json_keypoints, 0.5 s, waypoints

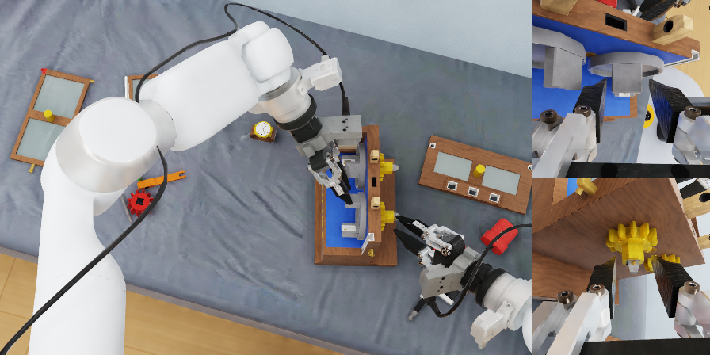R 476 -62 146, 43 82 -37, 51 12 85, 29. L 498 38 178, -32 -60 -74, -82 -21 53, 35. Camera 85 59 1417, 31 9 -95, 27 -96 0
{"right": {"points": [424.8, -160.9, 190.7, 463.4, -64.9, 125.1, 488.7, -59.0, 167.2]}, "left": {"points": [536.6, 109.4, 266.3, 475.7, 32.1, 192.3, 520.8, 43.5, 163.5]}}

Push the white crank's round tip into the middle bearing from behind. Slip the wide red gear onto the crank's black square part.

{"right": {"points": [428.7, -195.0, 190.2, 423.4, -138.3, 80.7, 456.2, -103.2, 112.5]}, "left": {"points": [506.3, 233.8, 244.2, 429.7, 202.0, 147.2, 512.2, 189.0, 124.9]}}
